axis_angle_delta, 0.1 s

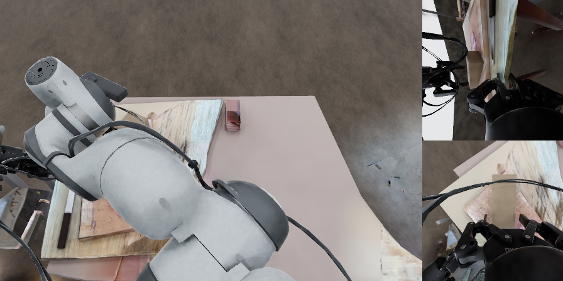R 638 247 96, 20 -12 -97, -52 -86 0, 87. L 590 410 11, 5 -87 -50, -3 49 -87, 30. Camera 119 -25 853, 56 -1 -83, -1 -100 0

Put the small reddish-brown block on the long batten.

right position: -0.4 -1.1 2.3; rotation: -0.35 -0.32 0.88 1.2
left rotation: 0.31 -0.65 0.69 0.1; gripper: 0.0
